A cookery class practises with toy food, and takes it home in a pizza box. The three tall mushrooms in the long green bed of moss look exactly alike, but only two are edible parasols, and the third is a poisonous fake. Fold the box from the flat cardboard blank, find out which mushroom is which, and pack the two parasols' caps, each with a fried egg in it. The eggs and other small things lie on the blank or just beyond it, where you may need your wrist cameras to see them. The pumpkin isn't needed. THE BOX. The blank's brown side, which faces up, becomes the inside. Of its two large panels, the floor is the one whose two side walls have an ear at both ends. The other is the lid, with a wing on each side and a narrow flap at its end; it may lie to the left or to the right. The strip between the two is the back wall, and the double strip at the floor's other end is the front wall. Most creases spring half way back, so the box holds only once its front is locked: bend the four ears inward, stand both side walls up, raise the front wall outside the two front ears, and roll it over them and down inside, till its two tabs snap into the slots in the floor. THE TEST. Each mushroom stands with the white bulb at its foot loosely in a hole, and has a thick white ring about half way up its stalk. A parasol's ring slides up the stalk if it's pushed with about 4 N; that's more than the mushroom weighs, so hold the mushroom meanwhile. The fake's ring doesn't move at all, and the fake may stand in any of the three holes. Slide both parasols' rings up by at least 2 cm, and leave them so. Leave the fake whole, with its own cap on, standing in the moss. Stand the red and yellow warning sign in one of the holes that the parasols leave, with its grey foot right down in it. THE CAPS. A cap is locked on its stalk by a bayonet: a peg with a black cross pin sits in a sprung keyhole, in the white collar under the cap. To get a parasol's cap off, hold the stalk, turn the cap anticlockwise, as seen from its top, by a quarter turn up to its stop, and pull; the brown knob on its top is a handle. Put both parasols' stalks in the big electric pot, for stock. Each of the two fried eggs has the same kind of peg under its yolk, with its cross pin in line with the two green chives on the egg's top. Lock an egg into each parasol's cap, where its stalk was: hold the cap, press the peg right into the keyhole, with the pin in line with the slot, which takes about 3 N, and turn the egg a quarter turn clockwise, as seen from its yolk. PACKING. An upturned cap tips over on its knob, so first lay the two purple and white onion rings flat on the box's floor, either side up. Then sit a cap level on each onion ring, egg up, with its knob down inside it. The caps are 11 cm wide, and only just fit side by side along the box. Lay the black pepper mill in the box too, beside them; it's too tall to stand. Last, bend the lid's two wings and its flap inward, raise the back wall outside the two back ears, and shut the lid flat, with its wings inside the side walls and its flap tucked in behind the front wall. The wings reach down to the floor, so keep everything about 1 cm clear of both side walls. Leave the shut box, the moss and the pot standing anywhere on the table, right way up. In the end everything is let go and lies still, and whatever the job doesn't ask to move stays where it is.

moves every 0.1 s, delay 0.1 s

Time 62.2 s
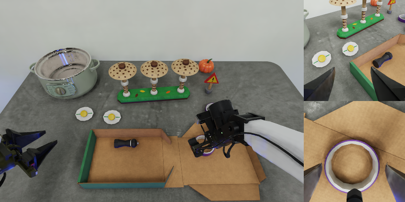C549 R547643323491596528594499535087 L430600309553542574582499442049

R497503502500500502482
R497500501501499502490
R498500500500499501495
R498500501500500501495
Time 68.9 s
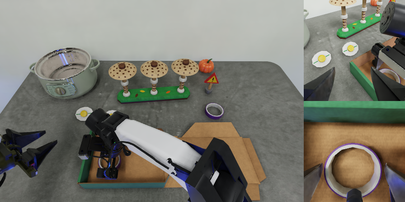C549 R461643308472596501502500600086 L430600309553542574582499442049

R498502498
R499503498
R499503498
R499503498
R499503498
R499503498
R498502498
R498502498
R499503498
R499503498
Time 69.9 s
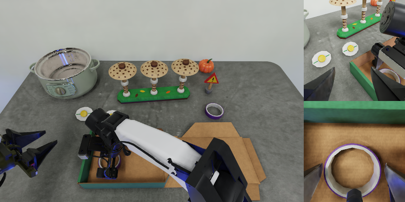C549 R461643308472596501502499600086 L430600309553542574582499442049

R499503497
R499484498
R499465498
R503455498498501501500
R509456498497502500500
R524472505497509499500
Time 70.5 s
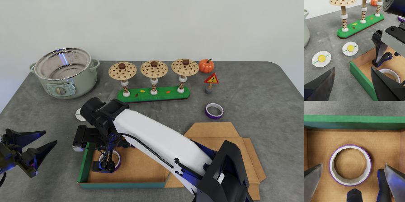C549 R461627310470595502503499600086 L430600309553542574582499442049

R537488512497516499500
R553498522498523500500
R560499530500528501500
R563498534501530502500
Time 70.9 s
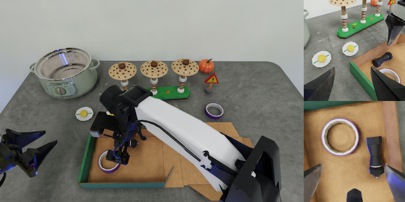C549 R477625315473596506524501597086 L430600309553542574582499442049

R563498534501530502500
R563499533501530502500
R563499533501530501500
R564499533501530501500
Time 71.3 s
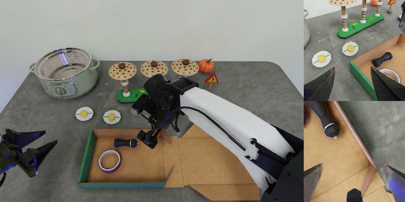C549 R506624329478596518563500578086 L430600309553542574582499442049

R564499532500530501500
R565499532500530501500
R565500531501530501500
R565501531501530501500
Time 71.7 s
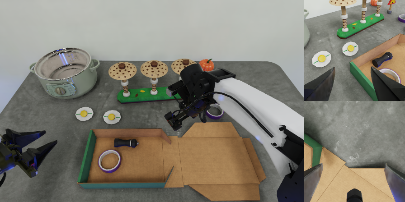C549 R531624341486596526588499548086 L430600309553542574582499442049

R565502532500530501500
R564503531500530501500
R562503527499529501500
R548504520499522501500
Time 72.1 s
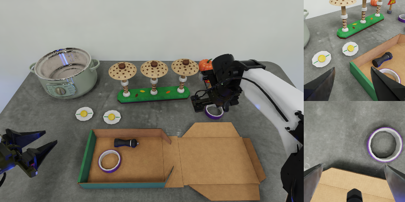C549 R557624354497595531599499511086 L430600309553542574582499442049

R535504514499517501500
R515503506498509501500
R504503502499504500500
R499503499
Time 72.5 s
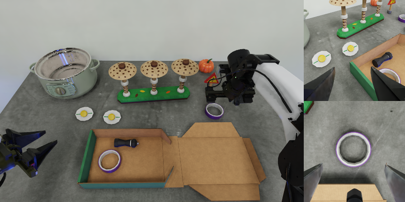C549 R565624358501595530600500497086 L430600309553542574582499442049

R499503500
hold
hold
hold
hold
